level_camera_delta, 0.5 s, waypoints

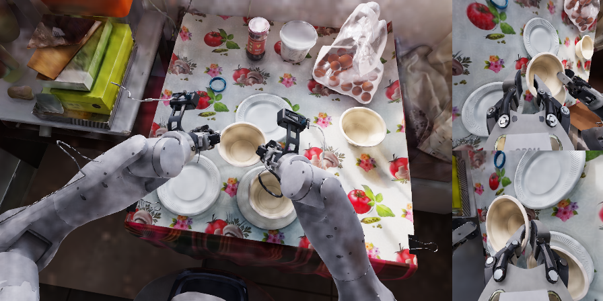R 102 751 321, -26 72 65, 88 45 -14, 7. L -31 717 345, 45 70 55, 88 -45 -15, 22. Camera 845, 0 92 39, 100 0 0

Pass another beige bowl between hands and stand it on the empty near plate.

R500500500500500500496 L516537496500500500482
